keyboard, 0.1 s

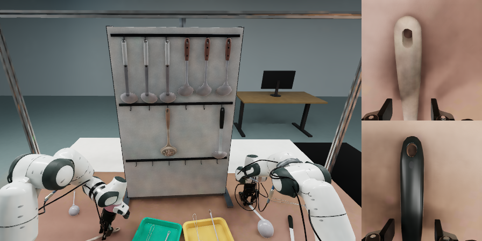R 458 1036 1037, 2 99 -10, 98 0 20, 51. L -438 1034 799, -33 92 -23, 58 0 -81, 49. Camera 1057, 0 38 92, 100 0 0

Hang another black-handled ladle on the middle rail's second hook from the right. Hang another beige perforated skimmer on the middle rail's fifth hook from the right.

-
